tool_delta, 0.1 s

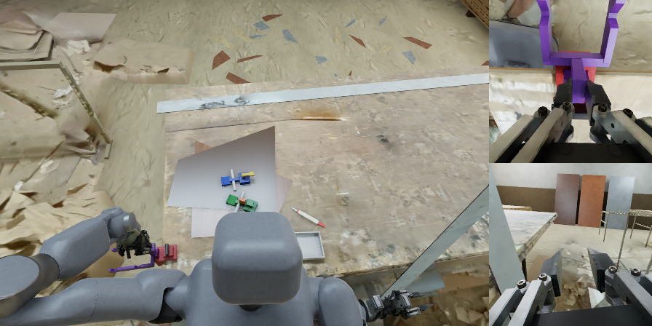R 689 1063 149, 99 0 14, 14 -18 -97, 34. L -342 1076 322, 11 99 2, -14 0 99, 14. Camera 1141, 2 82 57, 100 -2 0

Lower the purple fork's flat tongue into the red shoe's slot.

R500500500500500500501 L501500515500499500486
